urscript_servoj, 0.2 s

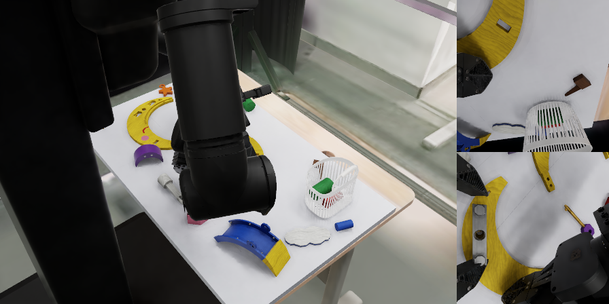R joints 11 -31 57 -110 -28 40 -28, 168 -13 21, 39 32 -86, 65 -76 1, 94. L joints -19 20 -54 -75 80 46 8, 272 -71 30, 0 -67 -74, -17 -73 66, 0. Camera -320 -720 898, 45 58 -68, 79 -61 0
servoj([0.1916, -0.5414, 0.9929, -1.9177, -0.4843, 0.6998, -0.4944]) # right
rq_move(34) # right
servoj([-0.3334, 0.3568, -0.9479, -1.3012, 1.3960, 0.8079, 0.1481]) # left
rq_move(255) # left

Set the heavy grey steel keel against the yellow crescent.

servoj([0.1943, -0.5330, 0.9975, -1.9160, -0.4804, 0.7036, -0.5034]) # right
rq_move(35) # right
servoj([-0.3332, 0.3561, -0.9505, -1.2983, 1.3919, 0.8073, 0.1540]) # left
